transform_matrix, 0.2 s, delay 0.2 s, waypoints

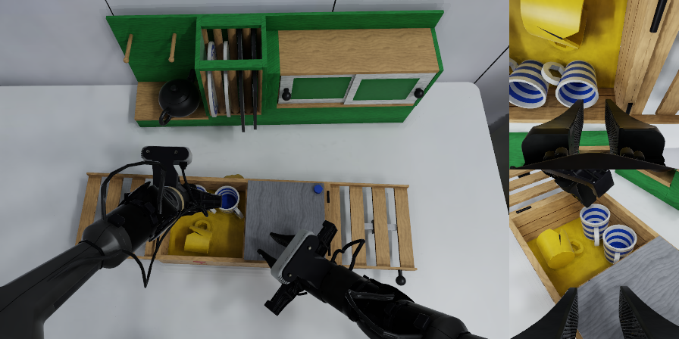R 243 -32 131, 54 64 -55, 76 -65 0, 28. L 355 126 82, 37 -3 -93, 8 100 0, 21. Camera 137 -3 799, 35 -1 -94, -5 -100 0
right matrix: 0.358 0.763 0.539 0.243 0.420 -0.646 0.637 -0.032 0.834 -0.002 -0.551 0.131; gripper: 0.028
left matrix: -0.925 0.077 0.373 0.355 0.070 0.997 -0.032 0.126 -0.375 -0.003 -0.927 0.082; gripper: 0.021

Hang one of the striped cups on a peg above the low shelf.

right matrix: 0.355 0.765 0.538 0.243 0.422 -0.644 0.637 -0.032 0.834 0.001 -0.552 0.131
left matrix: -0.917 0.080 0.391 0.360 0.072 0.997 -0.035 0.125 -0.392 -0.004 -0.920 0.075
